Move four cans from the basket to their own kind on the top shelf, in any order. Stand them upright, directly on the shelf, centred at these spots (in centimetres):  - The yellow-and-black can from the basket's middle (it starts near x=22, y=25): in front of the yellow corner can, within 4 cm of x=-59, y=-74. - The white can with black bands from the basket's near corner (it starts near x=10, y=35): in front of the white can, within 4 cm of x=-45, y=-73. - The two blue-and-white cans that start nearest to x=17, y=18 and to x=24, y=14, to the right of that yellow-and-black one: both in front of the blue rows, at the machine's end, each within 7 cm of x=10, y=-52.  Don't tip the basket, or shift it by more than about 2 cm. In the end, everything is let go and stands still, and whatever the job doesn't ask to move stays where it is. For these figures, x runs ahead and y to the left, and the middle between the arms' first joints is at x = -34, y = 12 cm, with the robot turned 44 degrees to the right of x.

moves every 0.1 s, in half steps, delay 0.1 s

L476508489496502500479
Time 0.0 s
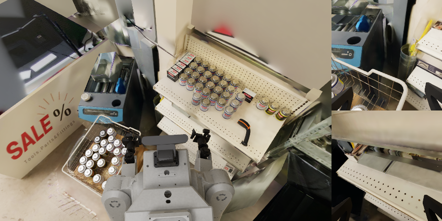C560 R559821388498538592595530489089e538809232 L433823383495537593600500506089e448809225

R498498502 L455518476492504500479
L439522469490504502490
L445524467488504499500
L449522470488506499500
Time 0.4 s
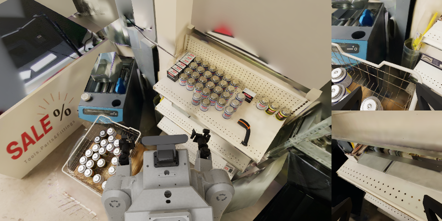C560 R559821388498538592595530489089e538809232 L422827378496543590600501504067e441807222

L449522472490506500500
L445522469490504500500
L445524469488504499500
L449526470488506499500
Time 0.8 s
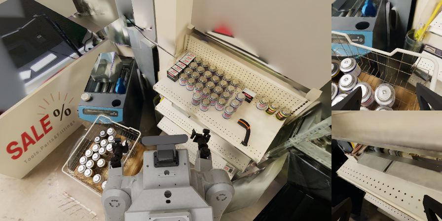C560 R559821388498538592595530489089e538809232 L411830372499550587600501500067e433805218

L445524469490506500500
L443524469490504500500
L445526469488504499500
L447526470488504499500
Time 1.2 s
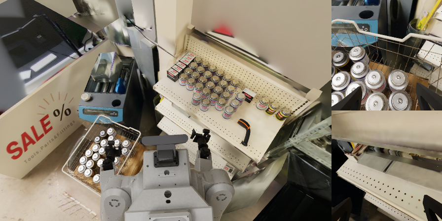C560 R559821388498538592595530489089e538809232 L399835366502556583600502497067e424801215

L445524469490504500500
L445526469490506500500
L445526469488506499500
L443524469488504499500
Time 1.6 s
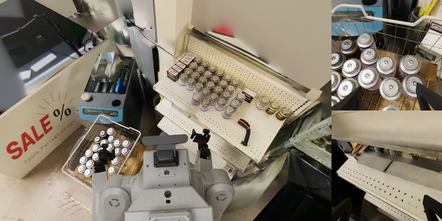C560 R559821388498538592595530489089e538809232 L387839360504562578600502493067e416798214

L445522471490504500500e470486497
L447526470490504500500e474488497
L445526469490504500500
L445530469488504499500
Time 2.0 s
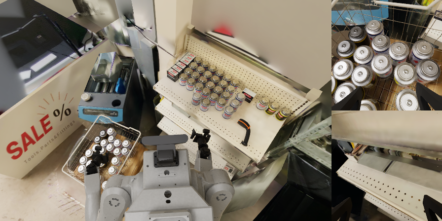C560 R559821388498538592595530489089e538809232 L376844354506568573600501491067e409794213

L443528471490504502500
L447532474490506500500e478494507
L453538474490506498500e484498509
L471528487
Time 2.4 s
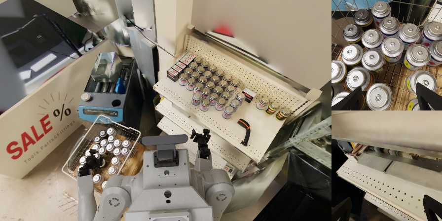C560 R559821388498538592595530489089e538809232 L363850347508574567599501488067e404792213

L488528497
L492532502
L490538498
L494522498e518516509
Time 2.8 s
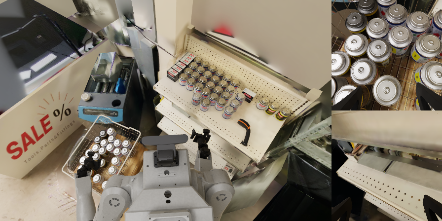C560 R559821388498538592595530489089e538809232 L361856346508574567599500487067e403792214

L500516502e522518511
L506518508
L508522506
L506520502
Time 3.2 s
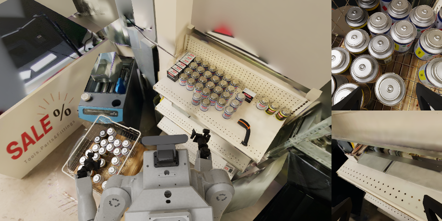C560 R559821388498538592595530489089e538809232 L360860346508574566599500487067e405795216

L504516504
L504516504
L506516504
L504514504e516514509
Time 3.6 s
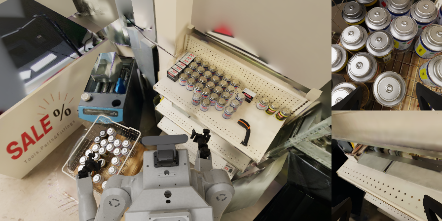C560 R559821388498538592595530489089e538809232 L360863346509574567599500487067e406796217

L504508504e516512507
L506504506
L504500506
L504500504
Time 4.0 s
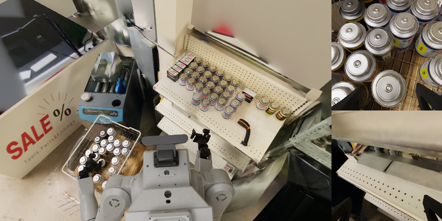C560 R559821388498538592595530489089e538809232 L360865346508574566599500487067e407797218

L504498504
L506498504
L504498504
hold
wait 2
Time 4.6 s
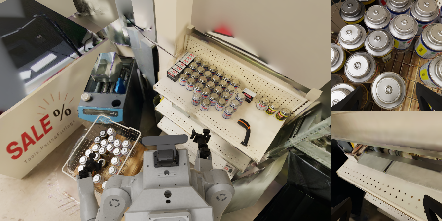C560 R559821388498538592595530489089e538809232 L360864346509574567599500487067e407797218

hold
L500524502
L500544504
L502548502500498500500
L500530502
L498522500
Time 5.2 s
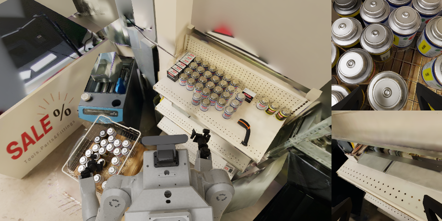C560 R559821388498538592595530489089e538809232 L361872346509573567599499487067e408799220

L496522502
L496522502
L498520500
L498516500
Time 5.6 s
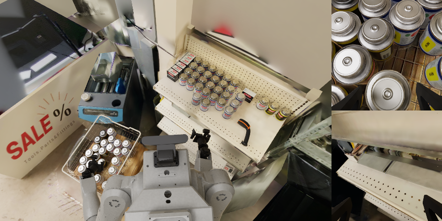C560 R559821388498538592595530489089e538809232 L361875347509573568599500487067e409800222

L496514500
L498516500
L498516500
L498510500
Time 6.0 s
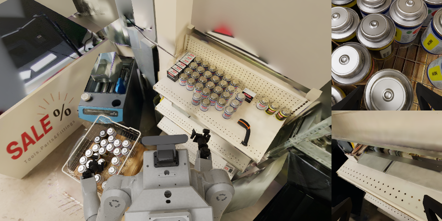C560 R559821388498538592595530489089e538809232 L360878347509573568599500487067e409801223

hold
hold
hold
L500500498500500502460
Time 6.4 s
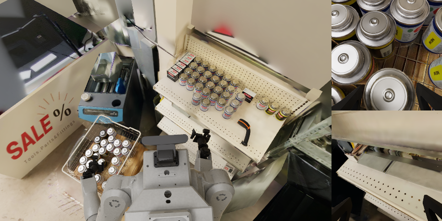C560 R559821388498538592595530489089e538809232 L360879347509573568599500487067e409801223

L500500498500500502460
L502502498500500500460
L500500498500500500460
L500500498500500500460
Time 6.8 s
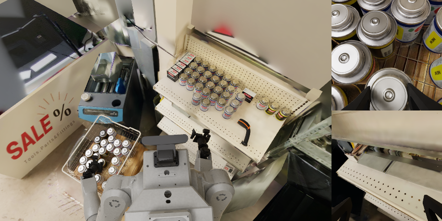C560 R559821388498538592595530489089e538809232 L360879347508573568599501488045e409801223

L500500500500500500460
L500470500
L500440500
L500420502
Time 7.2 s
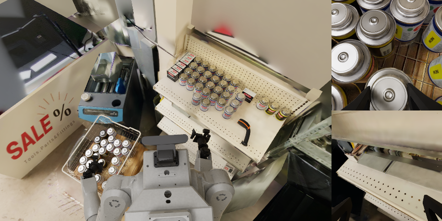C560 R559821388498538592595530489089e538809232 L361877346508574566599500488045e409800222

L494414506
L496414508
L500414508
L500446506
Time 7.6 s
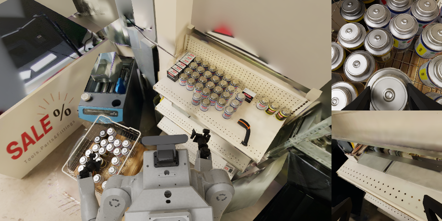C560 R559821388498538592595530489089e538809232 L361862346508574566599500488045e408797217

L500476506
L500492502
L498492502
L496492504
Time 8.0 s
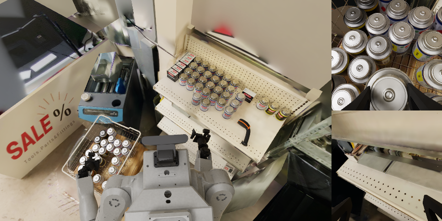C560 R559821388498538592595530489089e538809232 L361858346508574567599500488045e407796216

L498494504
L500494502
hold
hold
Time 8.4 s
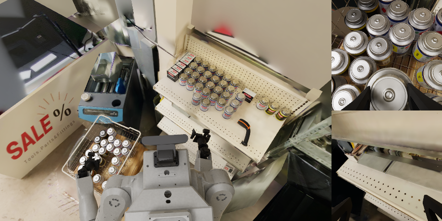C560 R559821388498538592595530489089e538809232 L361857346508574567599500488045e407796216

hold
hold
L513478513500504500490
L527454523500506500490
L540446534500512500490
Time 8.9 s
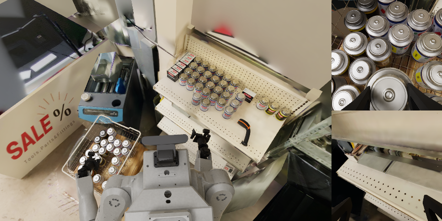C560 R559821388498538592595530489089e538809232 L362855347509574567599500487045e406795216

L548450540502518500490
L550462538500520500490
L550464538500518502490
L552462540502518502490e483506523
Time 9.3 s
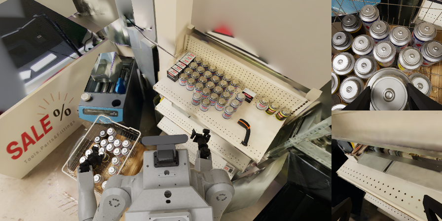C560 R559821388498538592595530489089e538809232 L372846354517574565597500475045e401794218

L554462543502518502490e481506527
L554464543502516500490
L552462542500518502490
L548460542502518502490
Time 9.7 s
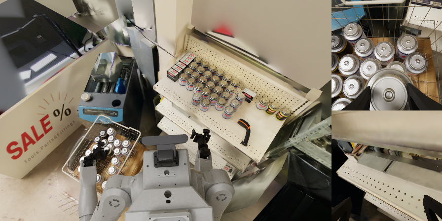C560 R559821388498538592595530489089e538809232 L385839362526574562592500462045e396794223

L550460544502518502490
L550462542502518500490
L552462542502518500490
L550460542502518502490
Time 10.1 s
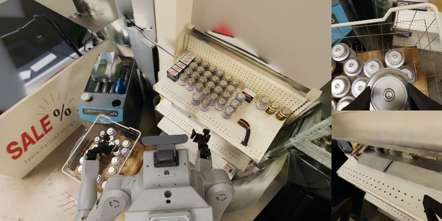C560 R559821388498538592595530489089e538809232 L395832370534573559586500450045e390794230

L550460542502518502490
L550460542502518500490
L548460544504516500490
L550460544504516500490
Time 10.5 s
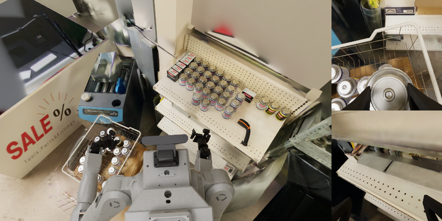C560 R559821388498538592595530489089e538809232 L405827376541573555580501440045e384793238

L552458544502518500490e463492560
L552458544502518500490e461488564
L546456544504518502490
L544456546504516502490
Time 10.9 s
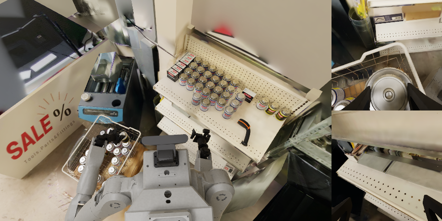C560 R559821388498538592595530489089e538809232 L418819385549572549570501429045e378792251

L548458544502516500490
L548458546502516500490
L546456546504516500490
L546456548504516500490
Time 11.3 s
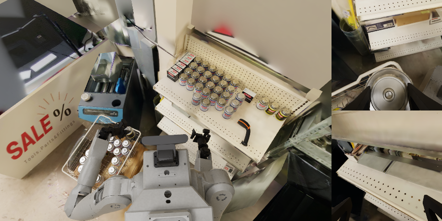C560 R559821388498538592595530489089e538809232 L429813391555572543560501420045e374791264

L546456548504516500490
L546456548504516500490e488486582
L546454548504516500490e490484582
L544452548504516500490
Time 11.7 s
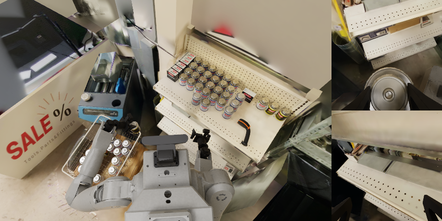C560 R559821388498538592595530489089e538809232 L439807398560571536551501414045e373790277

L546452550504516500490
L548452550504516500490
L552452550504516500490
L554452551504516500490
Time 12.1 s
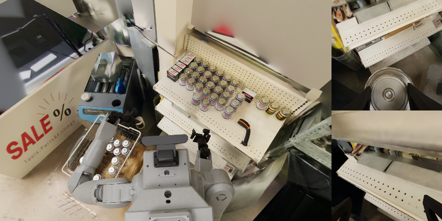C560 R559821388498538592595530489089e538809232 L449800406564571528538501408045e374788294

L554450551504516498490
L554448551504518498490
L554450551504516498490
L554450551504516498490
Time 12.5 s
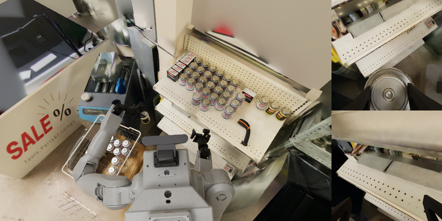C560 R559821388498538592595530489089e538809232 L460793413568571519526501403045e379786309

L556452549504516498490
L556452547502516500490
L556452547502516500490
L558450549504518498490
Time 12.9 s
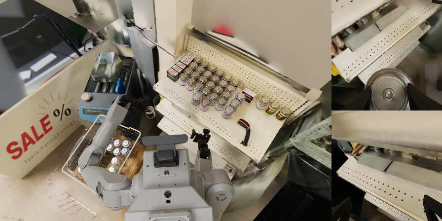C560 R559821388498538592595530489089e538809232 L471787421569571510513501401045e386783324

L558448549504516498490
L558452547502516500490
L558450545502516500490
L560450545502516500490
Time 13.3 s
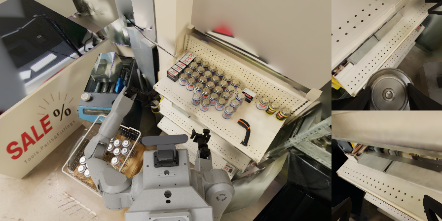C560 R559821388498538592595530489089e538809232 L480781427570571503502502400045e393778336

L560452545502516500490e543448574
L562454547502518500490e543442572
L560454549502518500490
L560452553504516500490
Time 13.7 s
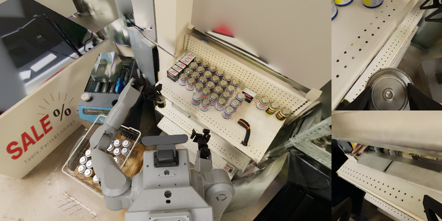C560 R559821388498538592595530489089e538809232 L491776435569572493489502401045e402770349

L564458549502516502490
L566466545502516502490e563436563
L568470547502516502490e565430559
L562470553502510502490
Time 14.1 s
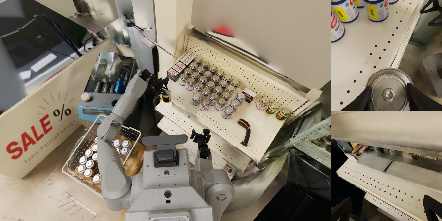C560 R559821388498538592595530489089e538809232 L503772444566573484474502403045e415759361

L561470557
L543480532
L541496524e533470520
L537508528e533468520
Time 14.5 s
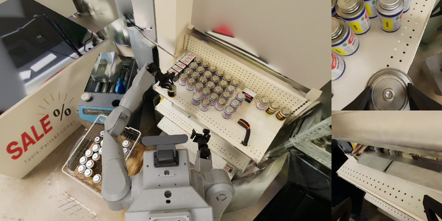C560 R559821388498538592595530489089e538809232 L511769451566574484473503404045e425752367

L528504537502496502490
L521488521
L522494509
L516508509
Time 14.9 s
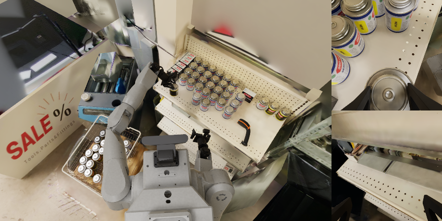C560 R559821388498538592595530489089e538809232 L515771456565574484473503404045e430749370

L512516509
L510514506e504488504
L510510504e502486504
L508502506
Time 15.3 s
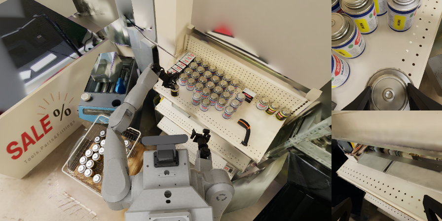C560 R559821388498538592595530489089e538809232 L517776456565574483473503404045e432749370

L505502512
L508506510
L508504506
L506502502
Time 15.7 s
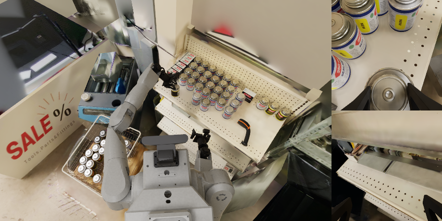C560 R559821388498538592595530489089e538809232 L517776458566574484473503404045e432748370

L504502502
L502502502
L502504504
L502504504
L504502502
hold
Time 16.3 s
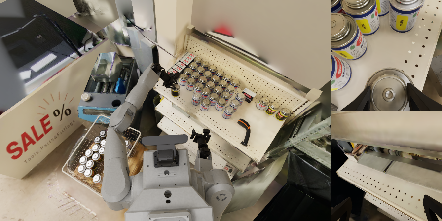C560 R559821388498538592595530489089e538809232 L518776458566574484473504404045e433748370

hold
hold
L500500500500500502525
L500500500500500502525
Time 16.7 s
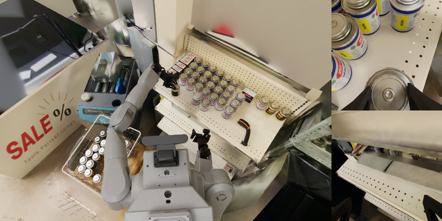C560 R559821388498538592595530489089e538809232 L518776458565574485473503404046e433748370

L500500500500500500521
hold
L498504500
L498504500
